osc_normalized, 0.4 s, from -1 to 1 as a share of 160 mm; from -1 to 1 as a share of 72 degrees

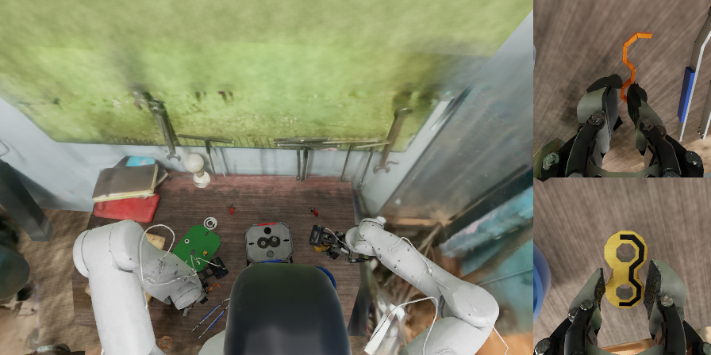R 424 -227 51, 12 40 -91, 95 -30 0, 42. L 260 222 31, 11 -9 -99, -79 -61 -3, 6. Camera 78 20 1211, 49 -1 -87, 1 -100 2

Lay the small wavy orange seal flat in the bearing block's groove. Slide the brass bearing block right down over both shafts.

[-0.002, -0.002, -0.009, -0.001, 0.002, 0.000, 1.00, -0.001, 0.001, -0.006, 0.000, 0.000, 0.000, 1.00]
